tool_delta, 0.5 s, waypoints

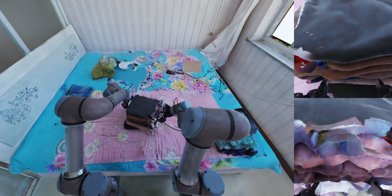R 95 905 628, -56 79 24, 39 0 92, 88. L -156 909 755, 57 79 -23, -38 0 -93, 88. Camera 985, -1 72 69, 100 2 0

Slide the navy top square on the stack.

R498479496494500507500 L507496507493501507500
